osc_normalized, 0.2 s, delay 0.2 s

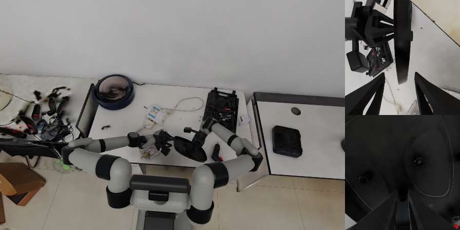R 321 -152 176, -57 41 -72, 70 -21 -68, 15. L 334 -23 234, 20 -79 -58, -55 40 -73, 44. Camera -121 -34 1284, 52 2 -85, 7 -100 2

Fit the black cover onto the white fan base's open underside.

[0.000, 0.000, 0.000, 0.000, 0.000, 0.000, 1.00, 0.006, -0.022, -0.015, 0.000, 0.000, 0.000, 0.01]
